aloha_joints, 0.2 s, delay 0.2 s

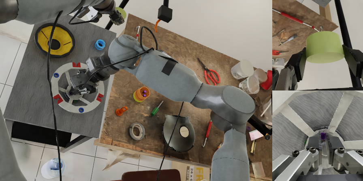R joints 20 76 -76 75 27 -18 -62, 418 105 43, -20 28 -94, 81 58 0, 10. L joints -39 -59 86 -73 85 -29 -13, 699 27 217, 45 -54 -71, 77 64 0, 55. Camera 82 235 926, 40 -37 -84, 11 -89 44
[-0.677, -1.033, 1.497, -1.268, 1.492, -0.507, -0.231, 0.54, 0.357, 1.335, -1.320, 1.311, 0.473, -0.308, -1.081, 0.10]

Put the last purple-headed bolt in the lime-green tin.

[-0.677, -1.033, 1.497, -1.268, 1.492, -0.507, -0.231, 0.14, 0.404, 1.315, -1.297, 1.353, 0.493, -0.337, -1.116, 0.00]
